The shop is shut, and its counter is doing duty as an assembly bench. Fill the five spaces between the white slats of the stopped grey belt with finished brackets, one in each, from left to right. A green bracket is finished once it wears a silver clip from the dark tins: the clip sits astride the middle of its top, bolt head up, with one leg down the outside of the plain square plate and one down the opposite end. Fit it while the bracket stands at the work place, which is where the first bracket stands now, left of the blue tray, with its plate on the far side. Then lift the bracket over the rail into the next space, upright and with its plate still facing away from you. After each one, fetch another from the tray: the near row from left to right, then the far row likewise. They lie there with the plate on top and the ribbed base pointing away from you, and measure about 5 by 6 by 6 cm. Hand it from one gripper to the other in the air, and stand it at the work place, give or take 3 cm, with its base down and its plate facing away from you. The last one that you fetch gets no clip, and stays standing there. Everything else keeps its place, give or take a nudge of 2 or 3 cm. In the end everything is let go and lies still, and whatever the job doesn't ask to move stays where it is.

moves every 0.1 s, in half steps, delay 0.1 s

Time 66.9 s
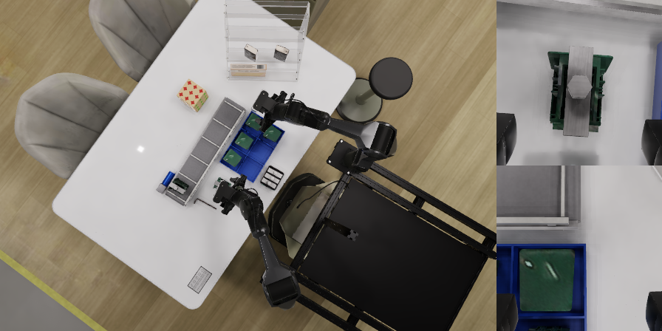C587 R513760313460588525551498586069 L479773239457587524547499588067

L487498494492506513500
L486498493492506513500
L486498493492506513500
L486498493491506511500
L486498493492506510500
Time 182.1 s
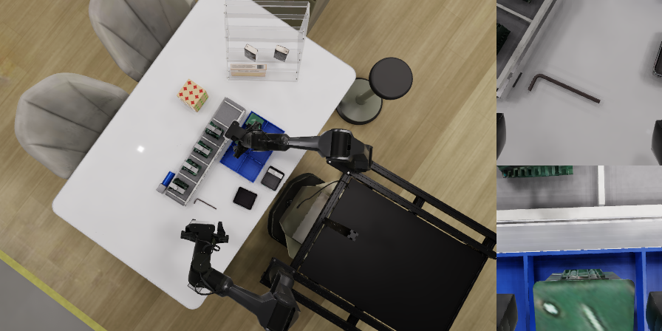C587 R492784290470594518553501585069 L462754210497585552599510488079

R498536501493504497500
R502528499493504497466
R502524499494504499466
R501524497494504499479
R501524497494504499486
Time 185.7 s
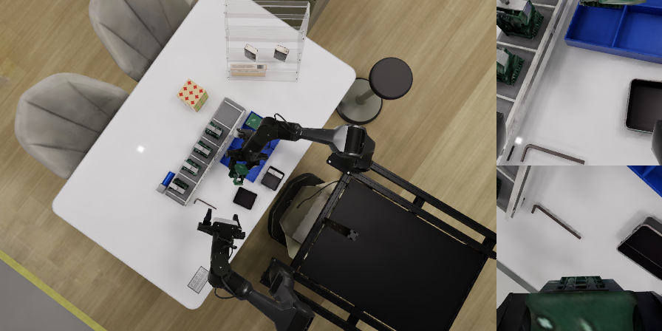C587 R490755259456573447587549494050 L478745220498572569593528474079

R487476458457520500490 L536464529519510511500
R487478458458518501490 L529468526518508510500
R488478460460518500490 L528472525517506508500
R489480462462514501490 L522474522514506507500
R488480467467512500490 L517480518512504507500
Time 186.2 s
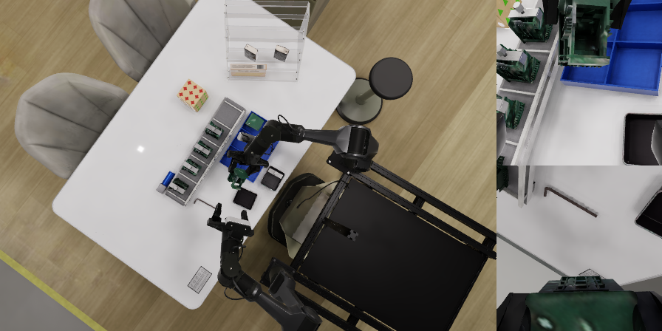C587 R489754255450565442586547478050 L486739225500564577588537469079

R488482472468510499490 L513482516511502505500
R490482473471510500490 L510484515509502503500
R491482475471510500490 L510484515509502503500
R491482475469510501490 L510484515509502503500
R491482475468510499490 L512484514509502503500
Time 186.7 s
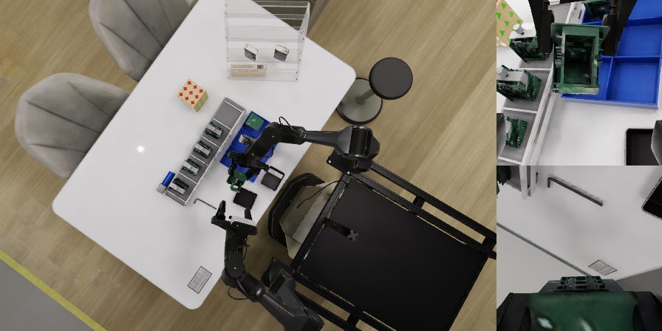C587 R489753253447561441585545472050 L489737227501560580585541468079

R491482475471508500490 L508486512508500502500
R490484478476506499490 L502488511507500500500
R491484479477506501490 L498490508506498501500
R491484482478506500490 L497492507
R492484484478504500490 L497494507
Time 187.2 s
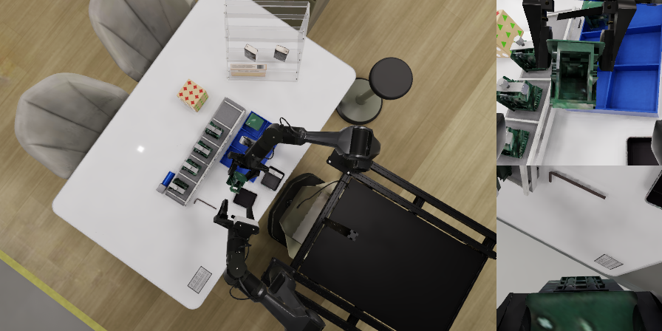C587 R489753252446559440584544468050 L491736228501559581584544467079

R491484482478504500490 L497494507
R491486482478504500490 L497494507
R492486484478504500490 L496492505
R492484484478504500490 L496492505
R492484484478504500490 L496492505
R492486484478504500490 L496494505
R492486484478504500490 L497492507
R491484482478504500490 L496494505
R491484482478504500490 L498494504
R492486484478504500490 L498494504
R492486484478504500490 L494504523
R492486484478504500490 L491512542503498498500
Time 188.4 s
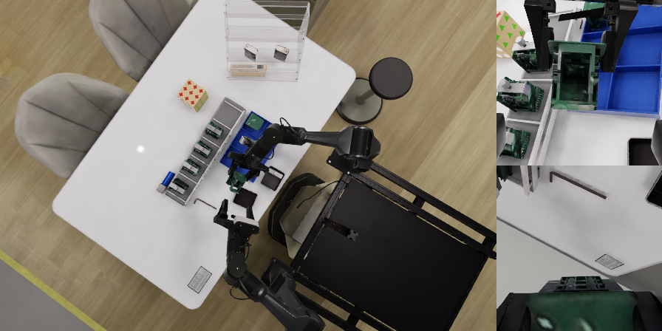C587 R489753252446559440584544468050 L491736228501558581584544468079

R492484484478504500490 L490518557
R492484484478504500490 L488518565506498498500
R492486484480504499490 L489512563507498500500
R493488486481504500490 L490510557507498503500
R493488486481504500490 L491508549
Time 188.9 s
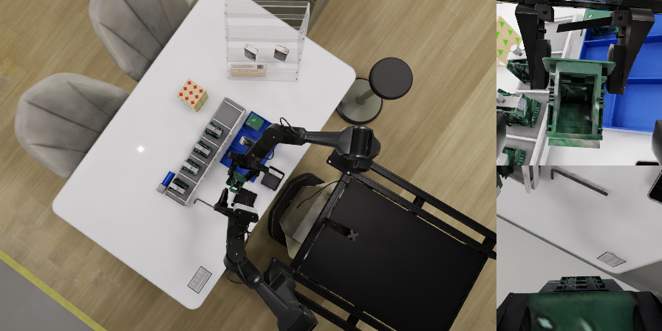C587 R489752251445558439583544467050 L490741238502557582584543468079

R493488486481504500490 L493508543
R493488486483504499490 L494506538
R491486487483504499490 L494504535
R491486487483504499490 L495496525
R491486487483504499490 L495490518
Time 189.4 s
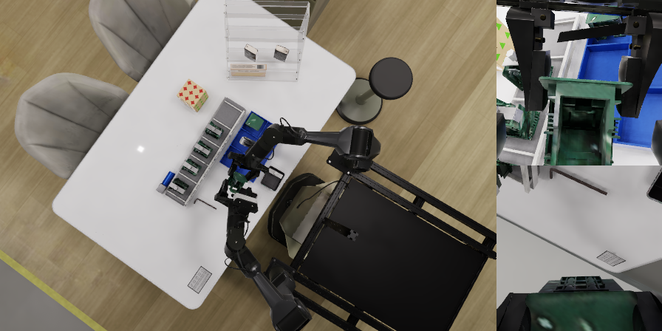C587 R489753251446558439584544467050 L490745245502557582584543468079

R491486487483504499490 L495484511505500504460
R491486487483504499490 L496484508505500504460
R491486487483504499490 L497484507504500502471
R494488487483502499490 L496484505504500502485
R494490487486502500490 L496484505504500502485
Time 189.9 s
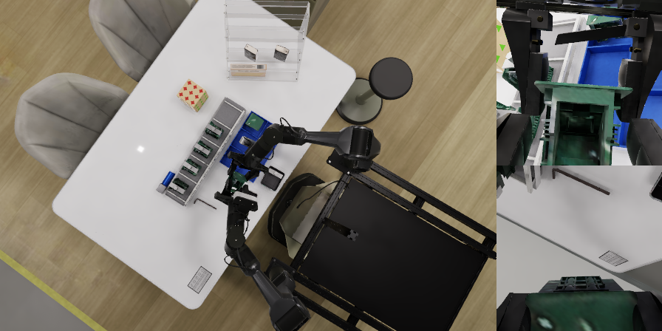C587 R488752251445557439583544466050 L490746246502557582584544468050

R495490489486502500490 L497486507504500502485
R498490489487502499521 L497484507
R498490489486502497521 L497484507
R498490489487502499514 L497484507
R500496493492500498500 L499484506
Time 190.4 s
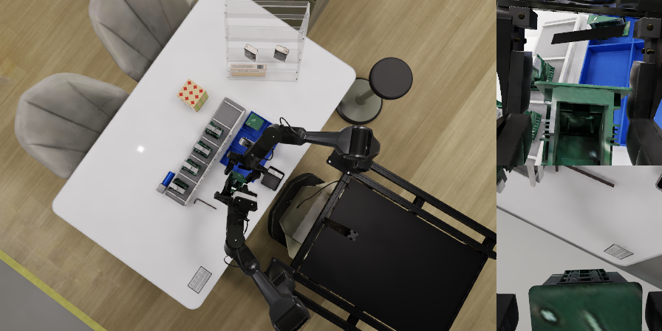C587 R488751251444554438582543463069 L490746246502557582584544468050

R501498494494500499500 L499482506
R501498494 L499486506
R501498494 L501486504
R518488512 L501488504
R533476531495498496500 L501488504
R544468548504492499500 L497494499499492498490
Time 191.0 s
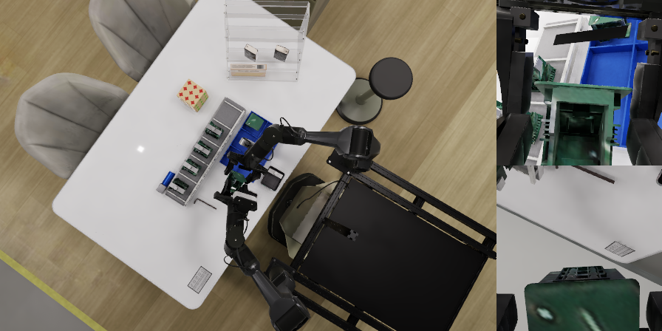C587 R488750251444554437582543463069 L490745246502556583584544468050

R548466562516486502500 L494498494497484495490
R540490560527480501500 L486504490494474492490
R530508557534476501500 L481506486493466490490
R524522554539474501500 L477510484492462488490
R521526553539474501500 L475512483491460487490
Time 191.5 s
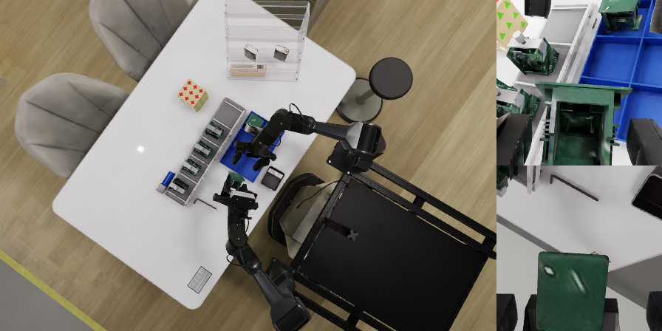C587 R496746262450562440585548478069 L488747245495560580591537479050

R519530554540474500500 L471512485491458487490
R520534556542474501500 L470512487492458488490
R520534559542474501500 L468512488493458490490
R518534560542474501500 L463510491493458493490
R517532563543476500500 L466512492492458491490
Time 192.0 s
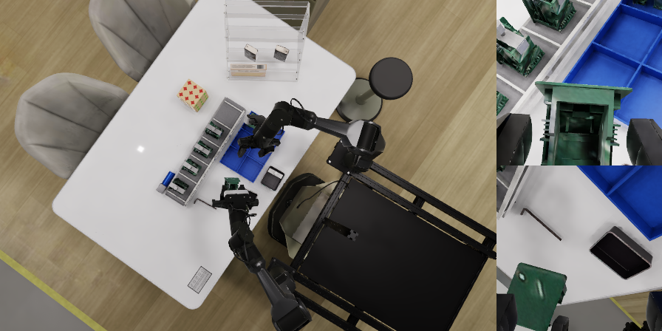C587 R501749272459577451586551509069 L485753242483569571598521502050

R517530563543476500500 L466512492492460491490
R517528566544476502500 L466506492493460493490
R515524569547476505500 L466502492494462494490
R516526571548476504500 L464500493494462494490
R516524571548478504500 L463500495492462496490
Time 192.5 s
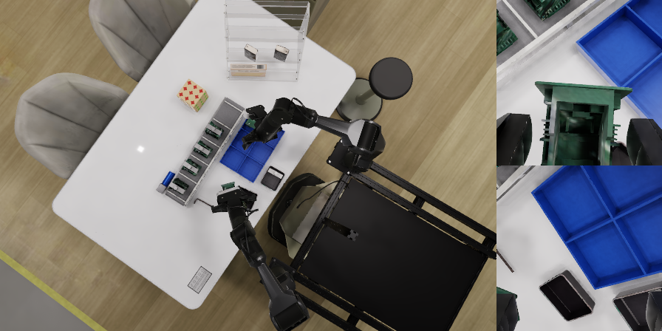C587 R505754282465588468581545538069 L482759238475579556595509529050

R515526574548478504500 L463502495493464497490
R516528576548478504500 L464502493493466497490
R517528577550476503500 L465498494496472501490
R517528577550476503500 L467494498497476502490
R516526578552476502500 L471486500498488508490
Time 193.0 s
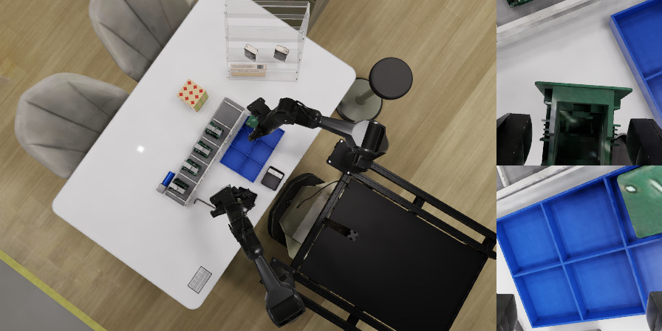C587 R509757293466594489571533562069 L479764236473586542584500554050

R515524577550478503500 L475482502500496514490
R510518563538484504500 L477478505501502516490
R507516558533486502500 L477478505502504518490
R506514553530488502500 L477478505502506518490
R504514550530488502500 L477478505502506518490
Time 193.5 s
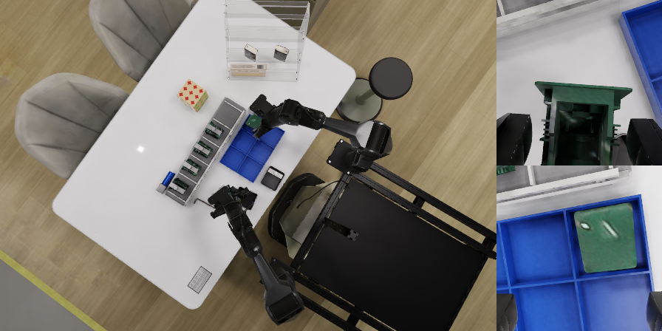C587 R512760302466594505561519577069 L478764235472588539581499559050

R505512547528490503500 L477478505502506518490
R501508542524492503500 L477478505502506518490
R500508540523492502500 L479478504502506518490
R500508540523492502500 L477478505502506518490
R501510542524490501500 L480480506503504515490
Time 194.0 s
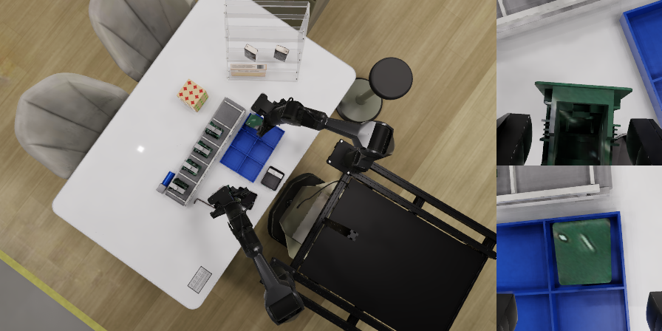C587 R513762306464593512557511582069 L478764235472588539581500558050

R503508541523492502500 L483480507503504515490
R500506536518494502500 L483480507503504515490
R498504530516496502500 L483480507503504515490
R496502527513496501500 L483480507504504514490
R497502524513498501500 L483480507503504512490
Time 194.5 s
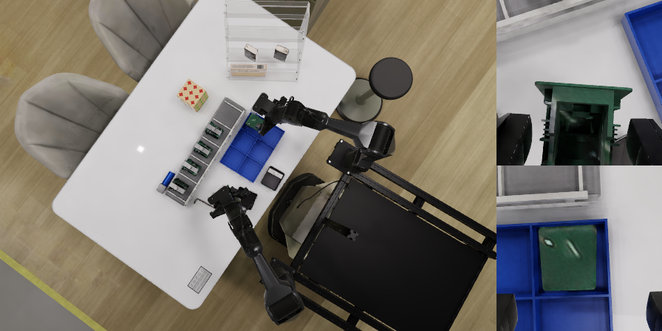C587 R514763308464592516554507584069 L478764235471588539582501558050

R497504524513498501500 L483480507503504512490
R497504524511498502500 L483480507503504512490
R497504524511498502500 L483484504503504512490
R495504522511498502500 L483484504503504512490
R495502522511498502500 L483484504503504512490
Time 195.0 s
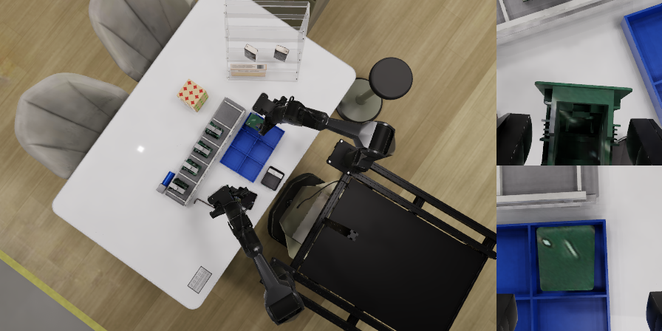C587 R514763308464592517554506584069 L478764236471587539582501558050

R495502522511498502500 L483484504503502512490
R495502522511498502500 L483484504503502512490
R495504522511498502500 L483484504503502512490
R495504522511498502500 L483484504503504512490
R496504519508498502500 L483484504503504512490
R498502518507498500500 L483484504503504512490
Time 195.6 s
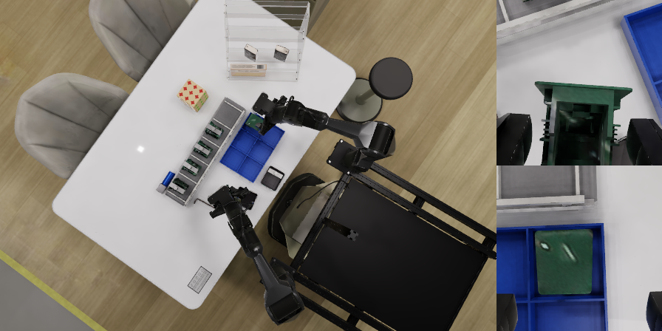C587 R514763309463591518553505584069 L478764236471587539582501558050

R498502518507498500500 L483484504503502512490
R497504517507500500500 L483484504503502512490
R498504516507500500500 L488486503502502511490
R498502516507500500500 L487486502502502511490
R497502514506500501500 L488486503502502511490
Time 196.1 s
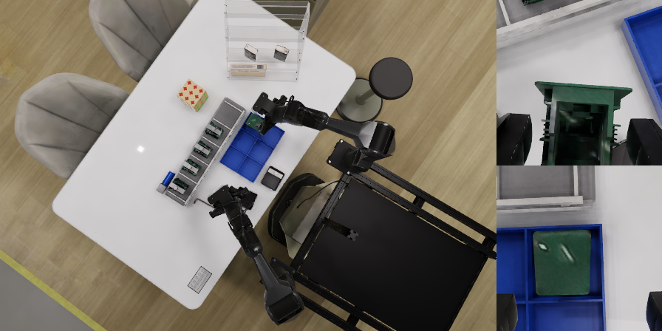C587 R514763309463591518553505585069 L477763236470587540582502557050

R497502514 L488488503501502509490
R497504514506500501500 L489488502503502508490
R497504514506500501500 L489488502503502508490
R497504514506500501500 L489486502503502508490
R497504514506500501500 L489488502501502509490
R497504514506500501500 L489488502501502509490
R497502514 L489486502501502509490
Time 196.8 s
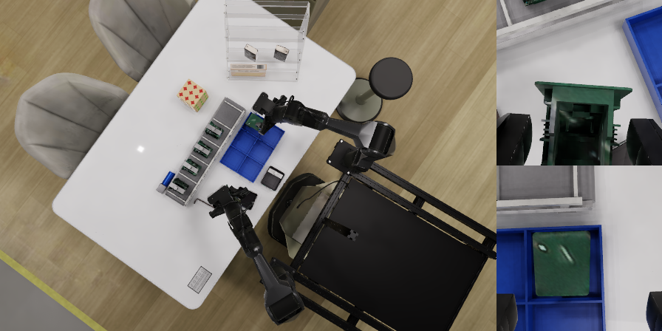C587 R514763310463591519553504585069 L477763236470587540582502557050

R499502510 L489486502503502508490
R499504506 L489488502503502508490
R498504504 L489488502503502508490
R499504503 L489486502501502509490
R499504503 L489486502501502509490
R499504503 L489486502501502509490
R499504503 L489488502503502508490
R499504503 L489488502503502508490
R499504503 L489488502503502508490
L489488502501502509490
L489488502501502509490
L489488502501502509490
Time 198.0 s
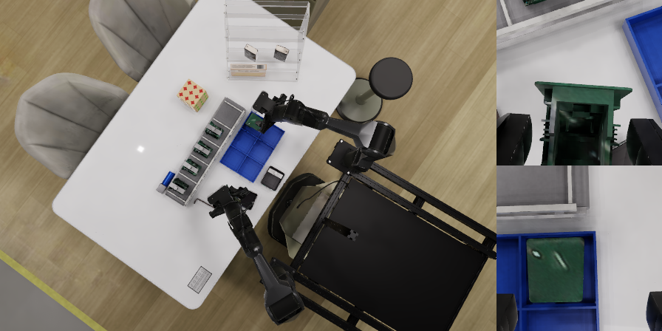C587 R514762311462590520553503585069 L477763236470587540582502557050

L489488502503502508490
L489486502503502508490
L489488502501502509490
L489486502501502509490
L485492510504494509490
L481496515507486510490
L477506523506476508490
